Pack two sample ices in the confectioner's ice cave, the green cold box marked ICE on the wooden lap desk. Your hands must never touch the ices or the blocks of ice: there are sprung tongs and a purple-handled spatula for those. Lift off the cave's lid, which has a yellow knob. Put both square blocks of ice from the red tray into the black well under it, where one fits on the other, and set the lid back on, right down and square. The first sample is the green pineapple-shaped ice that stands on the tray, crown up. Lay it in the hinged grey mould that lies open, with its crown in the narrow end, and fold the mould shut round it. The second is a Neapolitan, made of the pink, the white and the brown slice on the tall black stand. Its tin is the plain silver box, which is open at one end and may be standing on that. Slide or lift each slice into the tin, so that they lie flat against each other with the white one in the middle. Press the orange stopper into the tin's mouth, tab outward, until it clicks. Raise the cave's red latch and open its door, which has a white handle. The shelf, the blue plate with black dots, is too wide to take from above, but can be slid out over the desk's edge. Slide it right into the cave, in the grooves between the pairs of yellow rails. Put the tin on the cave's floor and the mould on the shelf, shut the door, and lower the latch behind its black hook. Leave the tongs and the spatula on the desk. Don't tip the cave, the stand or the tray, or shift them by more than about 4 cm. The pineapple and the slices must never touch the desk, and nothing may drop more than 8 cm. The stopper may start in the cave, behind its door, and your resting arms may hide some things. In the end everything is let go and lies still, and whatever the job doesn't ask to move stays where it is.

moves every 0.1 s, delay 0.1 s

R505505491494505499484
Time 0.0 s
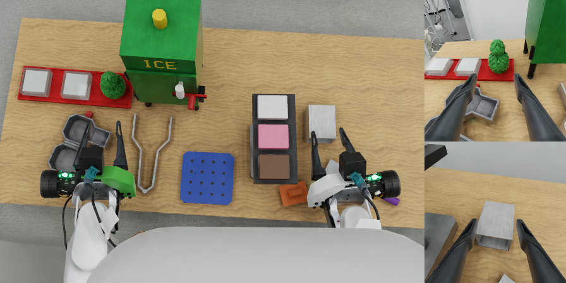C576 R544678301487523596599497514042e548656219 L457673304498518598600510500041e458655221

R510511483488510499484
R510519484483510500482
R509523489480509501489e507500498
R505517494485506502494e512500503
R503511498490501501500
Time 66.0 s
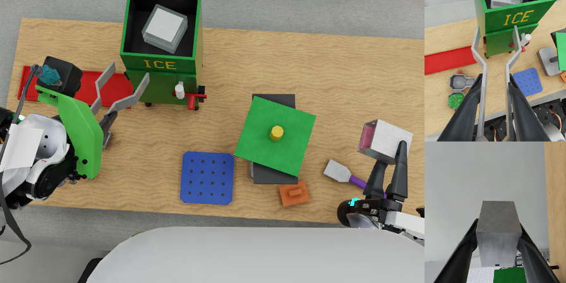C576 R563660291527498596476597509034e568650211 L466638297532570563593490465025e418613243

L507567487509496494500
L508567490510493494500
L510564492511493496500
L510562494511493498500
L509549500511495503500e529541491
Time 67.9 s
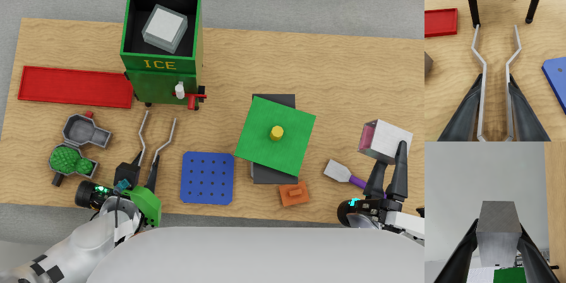C576 R563660291527498596476597509034e568650211 L472690295525540588596499473025e437646236

L500501500500500500516
L500500500500500500509
hold
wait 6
L500489497
L499477494
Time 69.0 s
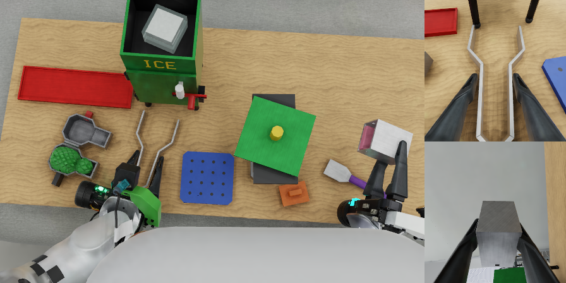C576 R563660291527498596476597509034e568650211 L473689294525540588596499473040e436645236

L505475495502506499500
L513477496504512498500
L529472497508520496500
L541467497510527494500e499496506
L548464497510529493495e503499510
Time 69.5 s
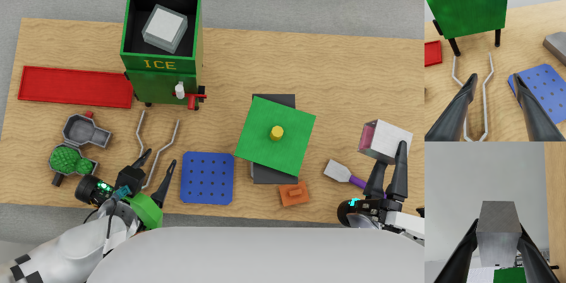C576 R563660291527498596476597509034e568650211 L482676291547531582587497451040e431641237

L551463497510528492495
L552467501507526495495
L551472505504524498500
L543481510501519502500
L535490513499514506500
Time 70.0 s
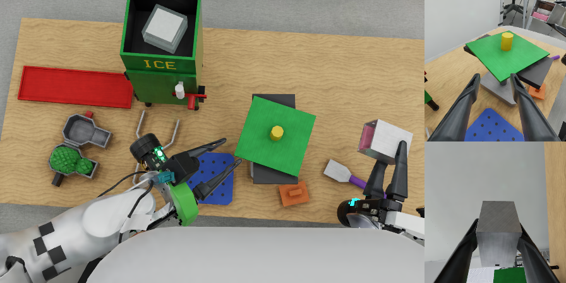C576 R563660291527498596476597509034e568650211 L508660290583519553554498416034e437640247

L524494510499509506500
L516495507499506504500
L507498504499503502500
L502499502
hold
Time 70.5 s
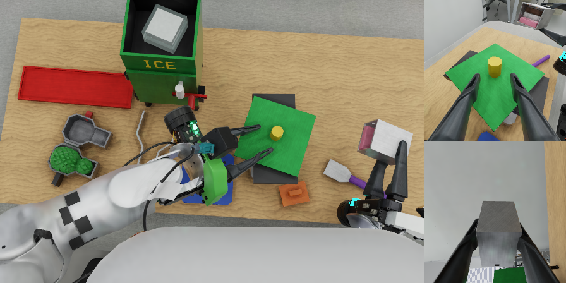C576 R563660291527498596476597509034e568650211 L517658294587526541543499410034e445638255

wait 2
L508503505
L516507509
L516506508501499500500
L512505506
L507502504500500499466
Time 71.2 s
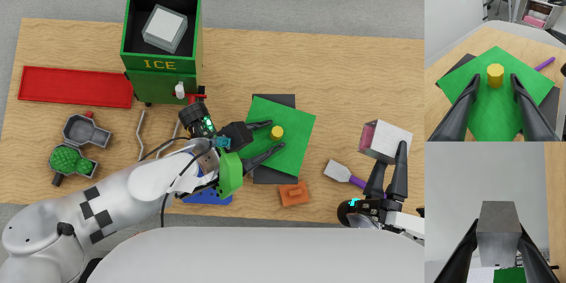C576 R563660291527498596476597509034e568650211 L522661296587526542544500410034e450639256

L502500501500500499466
L500499501500500500480
L500499500500500500485
L500499500501500500485
L500499500501500500485
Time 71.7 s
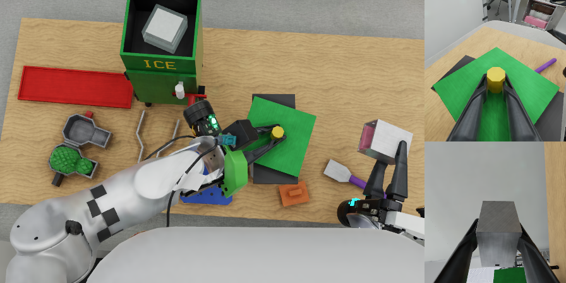C576 R563660291527498596476597509034e568650211 L523661297587526542544499410016e452639256

hold
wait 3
L498487501
L497474502501501500490
L487460508505501504490
L477453512507501507490
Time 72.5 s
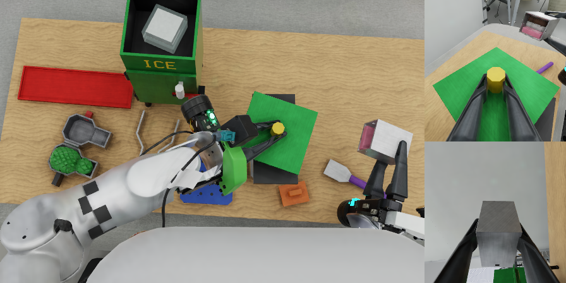C576 R563660291527498596476597509034e568650211 L522654297587527541543502410016e449637258

L468451517508499507490
L463452519509497508490
L459463525502492502490
L457472531495489494490
L456484536493488491490
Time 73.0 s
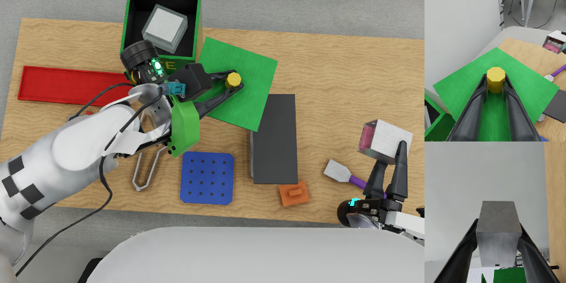C576 R563660291527498596476597509034e568650211 L504632308582530549548511413016e437625260

L456489539494488489490e498500499
L463496534497490493490e502502501
L470503527498492497490
L480503518500494499490
L487502511500496501490
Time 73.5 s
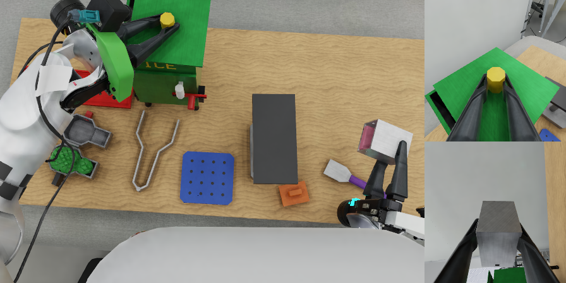C576 R563660291527498596476597509034e568650211 L486630325575526561563499423016e436623260

L494501505
L499499502
hold
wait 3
L500504500
L500507500
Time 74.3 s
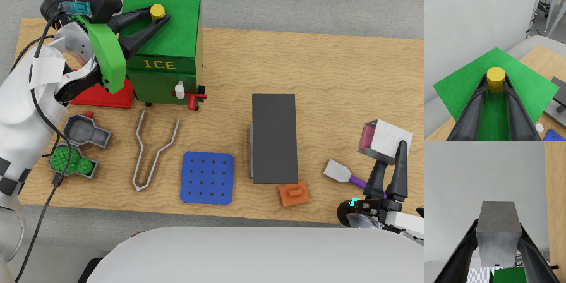C576 R563660291527498596476597509034e568650211 L484630327573526563565500424016e436623260

L500509500
L500509500
L500506500500500499515
L500502500500500499515
L500501500500500500512
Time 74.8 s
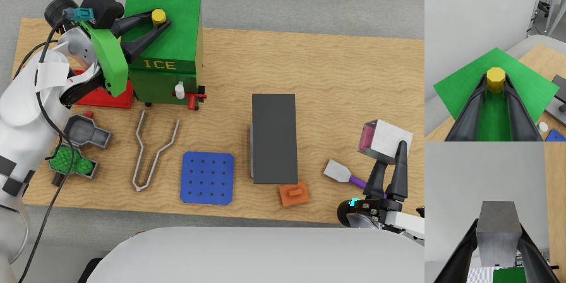C576 R563660291527498596476597509034e568650211 L484633327573526563565500424023e437624260

hold
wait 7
L493494492
L486488485501500500500
L487490478508496501500
L494495472514494502500
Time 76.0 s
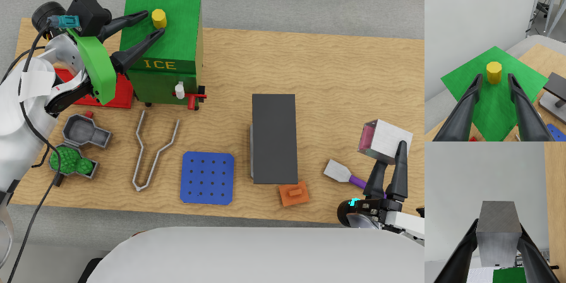C576 R563660291527498596476597509034e568650211 L480630323573524564566502425029e432624256

L503507466515491501500
L508514463516488499500
L514532469506483496493
L516544478497478492493
L518551484491475491495
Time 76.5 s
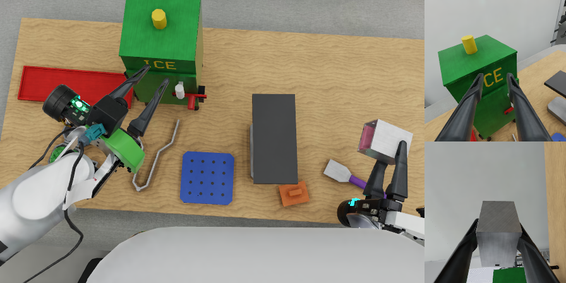C576 R563660291527498596476597509034e568650211 L482638308553507585584514447025e428632244

L517555489487472493500e543545486
L515547492487476496500e548542479
L511537493487480497500
L506525496490485498500
L504517497494490498500
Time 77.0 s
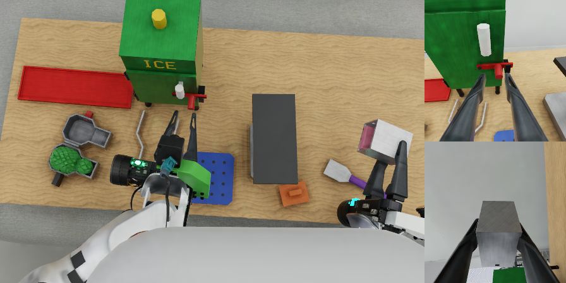C576 R563660291527498596476597509034e568650211 L489661303514522597599501485022e447651236

L501508498497495499500
L500503499
hold
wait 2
L500502509
L501504517
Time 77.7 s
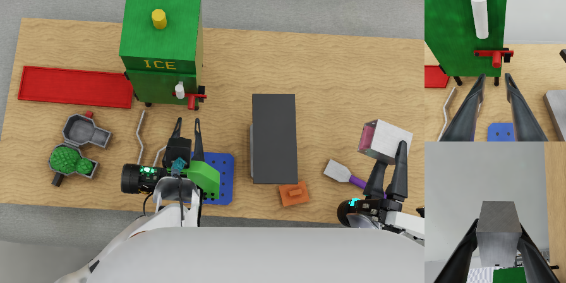C576 R563660291527498596476597509034e568650211 L490665303508526596600500492022e453653234

L501503518
L501502515e516501502
L501501509501500500494e513502498
L500503501499500500494
L500500500500500500489
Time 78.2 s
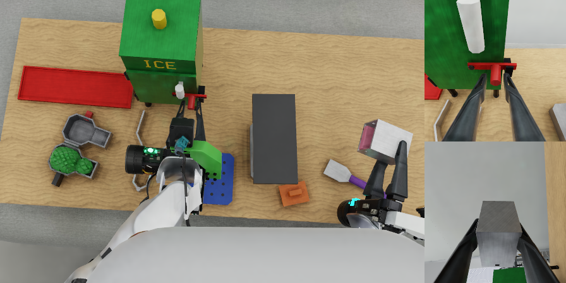C576 R563660291527498596476597509034e568650211 L491666309508526596600500492019e459653236

L500500500500500500490
L500500500500500500492
L500500500500500500494
L500500500500500500495
L500500500500500500495
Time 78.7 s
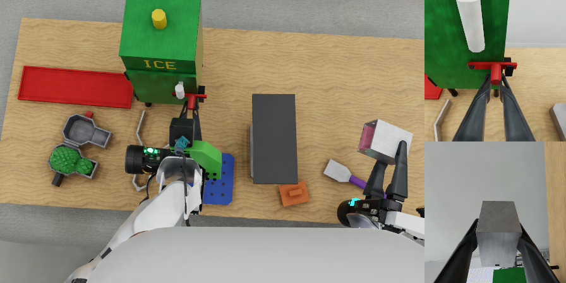C576 R563660291527498596476597509034e568650211 L491666309508526596600500492010e459653236

L500498500500500494504
L500497500499500487500
L499495500499500480500
L499494500499500475500
L499495500499500478500e508503491
L499496500499500482500
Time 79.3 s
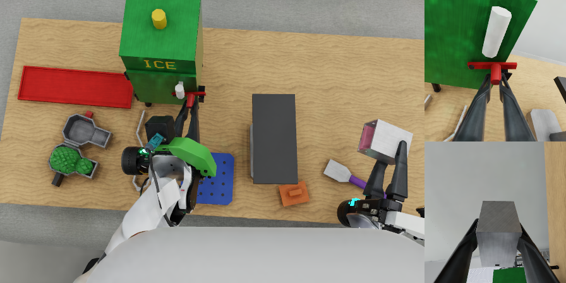C576 R563660291527498596476597509034e568650211 L490664309516524596595469492010e460654233

L499497500499500487500
L499498500499500492500
L497499493500508496500
L495499487500517499500
L492500482500525500500e461495493
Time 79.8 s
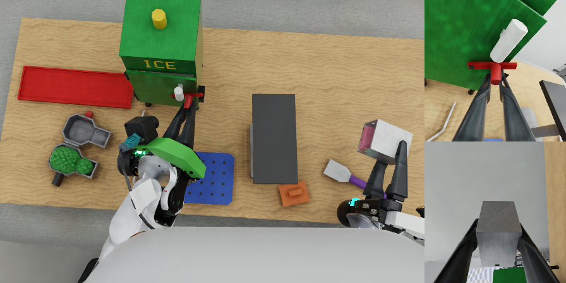C576 R563660291527498596476597509034e568650211 L490663308529523593587453485010e458654230

L489500479500529500500
L486500480500531501500
L484500481500531501500
L483500485501528501500
L484500489501524501500
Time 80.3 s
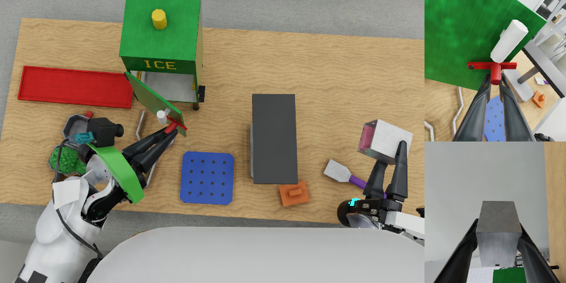C576 R563660291527498596476597509034e568650211 L483663298573522564566452442010e439649230

L488500493500517501500
L492500496500511501500
L496500499500505501514
L499500500500501501512
L500500500500500501508
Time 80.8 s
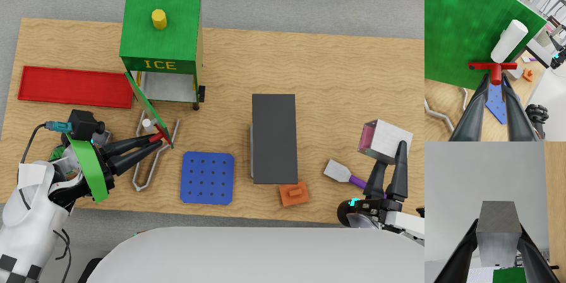C576 R563660291527498596476597509034e568650211 L479663295586522546551453428017e434645233

hold
hold
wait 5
L492498495
L484497490499499500500
L490504488493493503494
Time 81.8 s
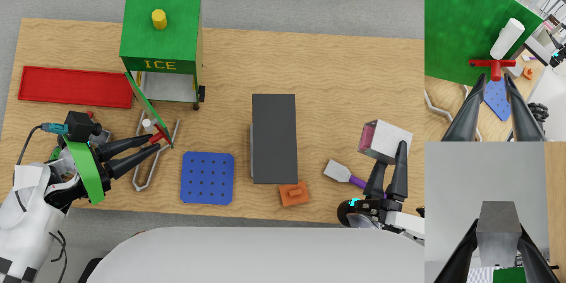C576 R563660291527498596476597509034e568650211 L476663294586523546551453428021e433644232

L501511489488487506494
L522515490487483505489
L538515492489480503492
L540512502500478506493
L534509514510476512500
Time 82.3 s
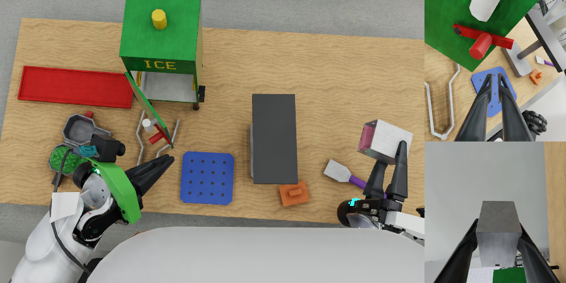C576 R563660291527498596476597509034e568650211 L484669290565541564575450456006e437648225

L523506520517477518495
L514505524521479522500
L505504522518485522500
L499502518515489520500
L499504522509494511500
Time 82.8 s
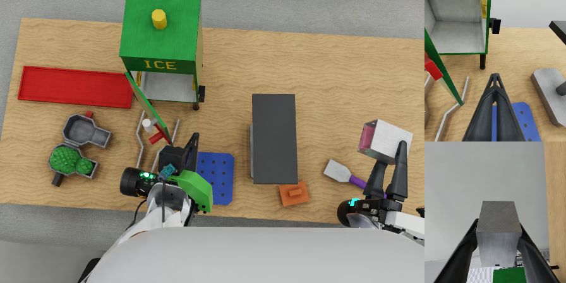C576 R563660291527498596476597509034e568650211 L492673300522529593597493479000e454654229

L504507526502499503500
L500503519
L496501509501498500500
L487501494500497500500e498503489
L480499484500496499500
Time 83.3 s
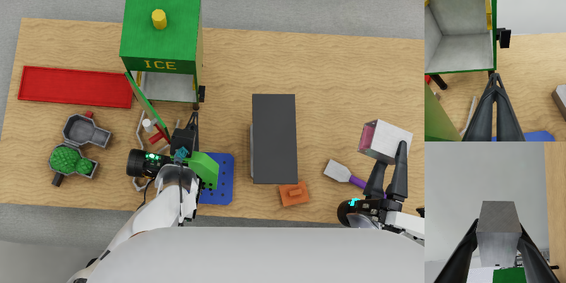C576 R563660291527498596476597509034e568650211 L491674307517526595599500483000e458653234

L475501479499495499500
L474500480499495500500
L472500483500494500500
L471500486500493500500e494500478
L470499490500493500500e497499481
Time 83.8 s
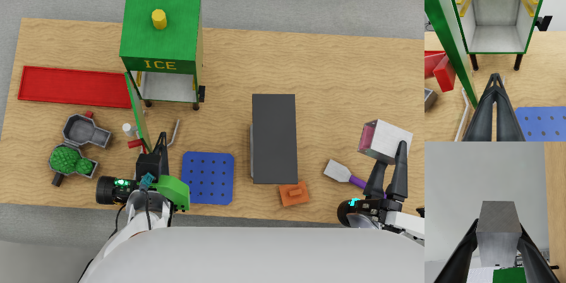C576 R563660291527498596476597509034e568650211 L478674299508525596600500492000e451654224

L469500493499492500500
L468499499499490500500
L468498502500489500500
L469497507500490500500
L471497512500490500500
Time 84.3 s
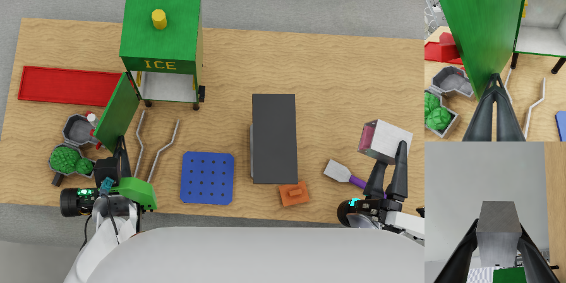C576 R563660291527498596476597509034e568650211 L462673298492526596600500508000e449653219

L478497512500491500500e508503507
L485498510500494500500e511503506
L492500505500497499500
L497500502
hold
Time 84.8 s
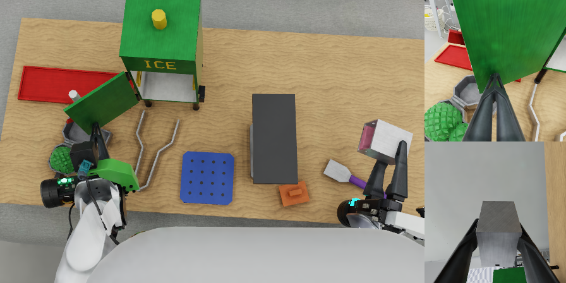C576 R563660291527498596476597509034e568650211 L454672303482526595598500519000e450654221

hold
hold
L506499491500501500514
L511498481500502500505
L524504480500510501500
L534507485500517502500
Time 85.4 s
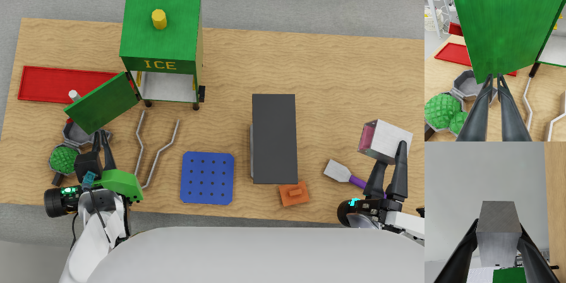C576 R563660291527498596476597509034e568650211 L457671298485525596599500515004e450654218

L548509485500525502511
L558511484500530501512
L562514484499531500514
L562513484500532499508e507503507
L562511484500532498510
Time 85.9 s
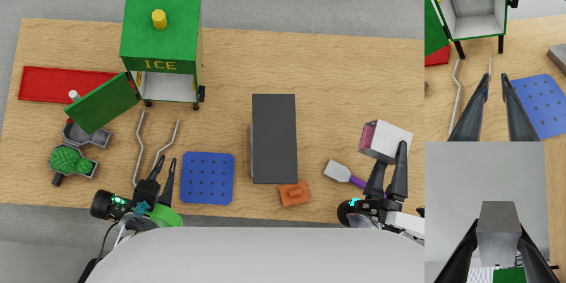C576 R563660291527498596476597509034e568650211 L485677289533525591594501465016e451654216

L562511483499531499507
L560509483500531499505
L558508483500530499500
L548507485500525500500
L539505487500521501500
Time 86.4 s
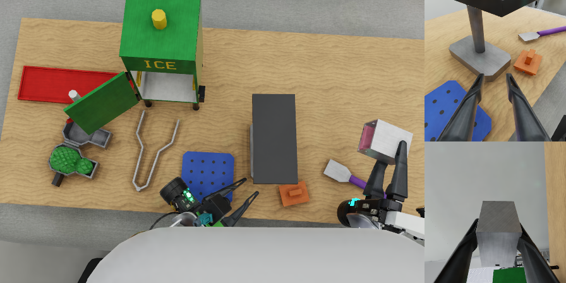C576 R563660291527498596476597509034e568650211 L516682279577525558560499420025e457655225

L526503491500514501500
L517501495501509500500
L508501497500505500500
L503500499
hold
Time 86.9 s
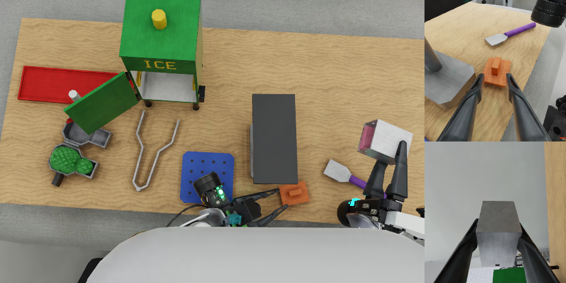C576 R563660291527498596476597509034e568650211 L526684275587525542544499410025e462654231

hold
L506503503
L511506505
L514506507
L514507507
L512505506
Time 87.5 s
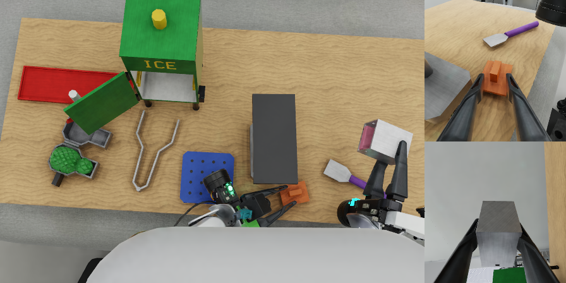C576 R563660291527498596476597509034e568650211 L531686278587526542544499410025e467653234

L509503504
L505501502501501500474
L502500501501501500474
L500500500500500500488
L500500500500500500493
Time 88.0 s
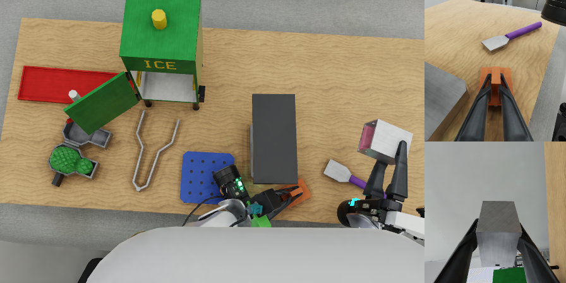C576 R563660291527498596476597509034e568650211 L534687279587525542543499410008e472652237

L500500499500500500493
L500501499500500500493
hold
hold
hold
hold
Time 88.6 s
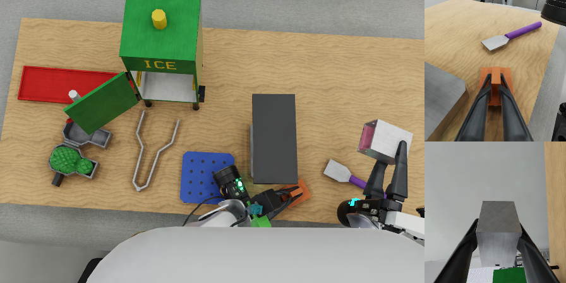C576 R563660291527498596476597509034e568650211 L534687279587525542543499410008e472652236

L498488501498497498493
L496476501496494495493
L487479504491483486493
L480486507486474479493
R487498502498498502490 L470490509485470477493
R473497503497496504490 L464491511485468477493e494503477
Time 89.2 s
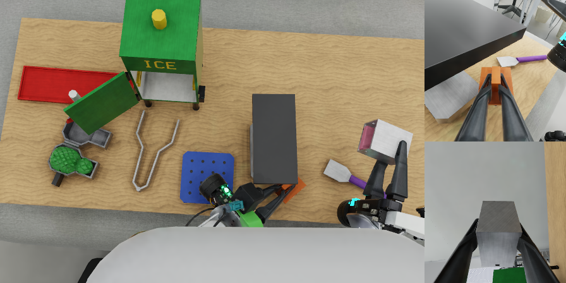C576 R562660291527499596476597508034e568650212 L527678282577515562564474428008e469655227

R461494504497495506490 L459491512484467477493e493502480
R456493505496494506490 L457490512485468478493
R454492505497493506490 L455483515486469475493
R455493504497493506490 L455476518487470472493
R474496503498496503490e486504507 L473485510493483484493e497500497
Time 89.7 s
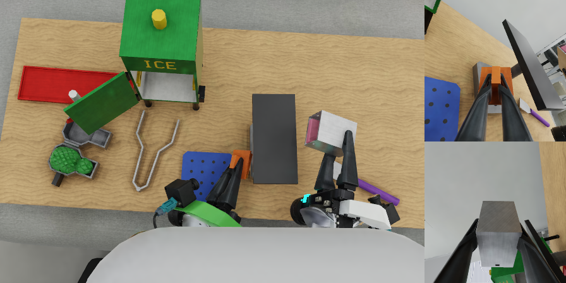C576 R541657293516508598466594498034e559654216 L505671290534513593568429485007e468655217

R474496503498495502490 L479476511495490483493e491501504
R461496504497493503490 L472458520494487474493
R454495505498492503490 L472456520496489475493
R454495506498492502490 L479464516497494480493
R457496508501490497490 L485475511498496486493e492501514
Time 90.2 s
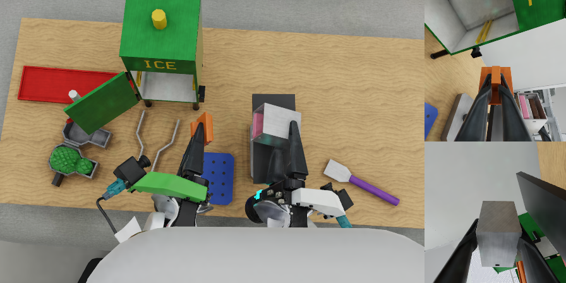C576 R522655296503513599463592490034e550655222 L492655298518517597536407509007e469655218

R461496510504488493490 L490482507499498491493e487502512
R472497508504490492490e498497522 L495490503
R483497506504493493490e503497519 L498496501
R493499504503496496490
R498500501 Le494500502
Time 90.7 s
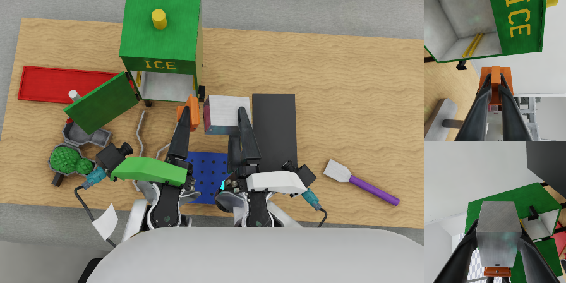C576 R507654300489509599475596489034e546654231 L489649301517517597525404512007e467655222

Le494500502
hold
hold
hold
L504501501
L509503501501500500493
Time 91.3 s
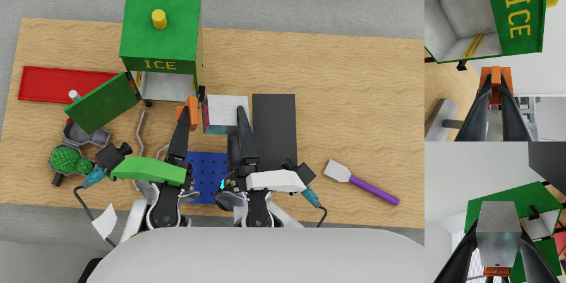C576 R507654300488508599475596489034e546654231 L489649301517517597525404512008e465655223

L509503501
L507502500e495500505
L506501500e493500506
L507502501
L507502501
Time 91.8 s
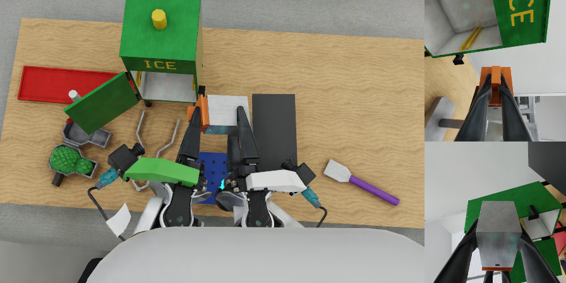C576 R507654300488508599475596489034e546654231 L493650301517516597525404511008e465655224

L507501500
L504501500e496500504
L503501500e495500504
L501500500
L500500499
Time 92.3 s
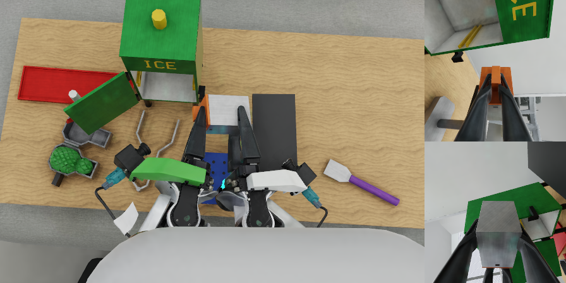C576 R507654300488508599475596489034e546654231 L494651302516516597526404511008e465655225

hold
hold
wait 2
L500500500500501500514
L500500500500501500512
L500500500500500500509
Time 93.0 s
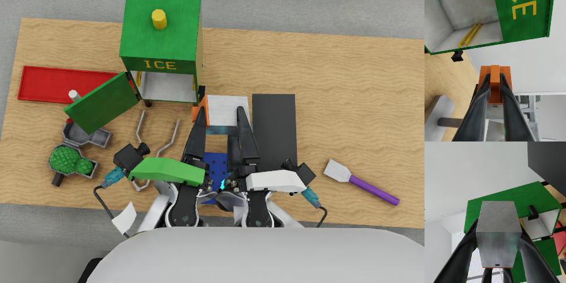C576 R507654300488508599475596489034e546654231 L494651301518516597526404511014e464655225

hold
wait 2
L496498492
L492496485
L492497485
L494498488
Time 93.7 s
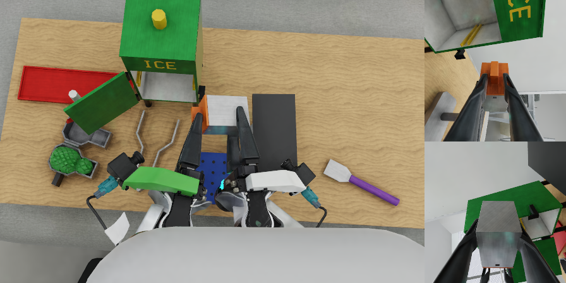C576 R507654300488508599475596489034e546654231 L492650298518516597525404511018e463655222

L497499494
hold
hold
hold
R509499492501496502490
R518499483502492505490
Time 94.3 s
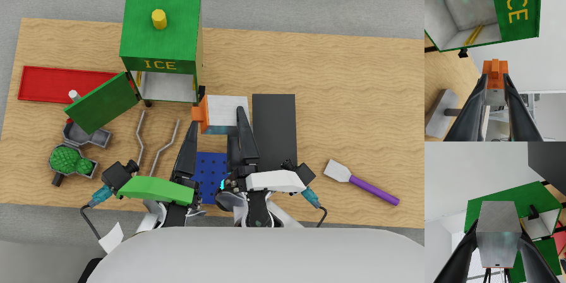C576 R508654300486507599474596489034e548654231 L491649295518516597525404511018e461655220

R522495479509481502490
R521489479516471498490
R521486480518469494490
R519484481517470492490
R515486484514475493490 Le494500504
